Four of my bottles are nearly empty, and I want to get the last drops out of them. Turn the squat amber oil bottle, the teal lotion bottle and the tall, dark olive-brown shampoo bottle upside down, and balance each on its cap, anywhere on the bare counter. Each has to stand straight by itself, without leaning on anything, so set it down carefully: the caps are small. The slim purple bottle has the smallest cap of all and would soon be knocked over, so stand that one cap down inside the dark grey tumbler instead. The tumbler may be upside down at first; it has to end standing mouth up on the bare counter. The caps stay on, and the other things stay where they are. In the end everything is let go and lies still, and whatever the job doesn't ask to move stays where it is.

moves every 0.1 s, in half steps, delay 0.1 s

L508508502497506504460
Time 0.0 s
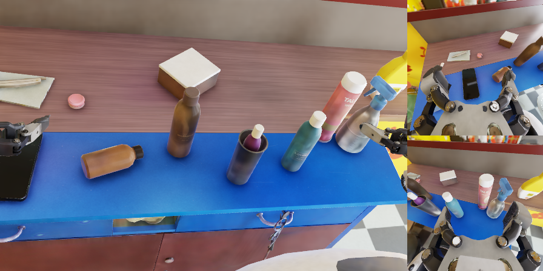C549 R614629383460524588591498542121e626658265 L448627359513527595599499487120e477654245

L513514505494510509460
L529532510488524518472
L544546515483536525491
L553556519478544528500
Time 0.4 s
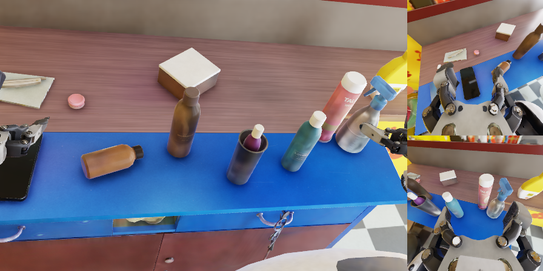C549 R614629383460524588591498542121e626658265 L453632360522535591596507474081e471653246

L561558521476548528500e393460514
L561558523475548523500e385448523
L559562520473550523500
L555562522479554520500
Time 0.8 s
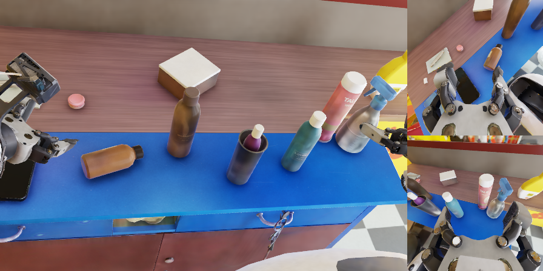C549 R614629383460524588591498542121e626658265 L466644364543555572579516441080e452645250

L550560523484558517500e432438570
L543556517481544512500e439436565
L534550511477530512500
L531534508482518507500
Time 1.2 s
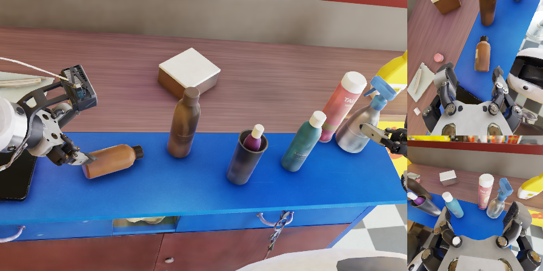C549 R614629383460524588591498542121e626658265 L477656367558568545551513415080e440634262

L519522506487508503500e478464528
L510512502493502503500e480474510
L498506500
hold
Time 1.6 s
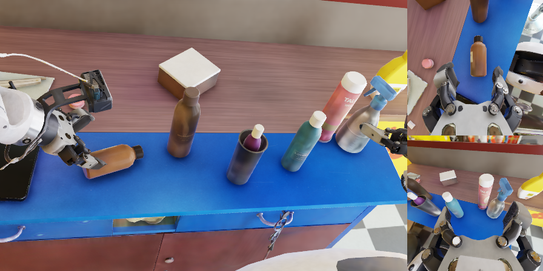C549 R614629383460524588591498542121e626658265 L481660368558572536546507412080e437629268

hold
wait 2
L509512504496500501500
L519524506492502500500
L537544510490502500500
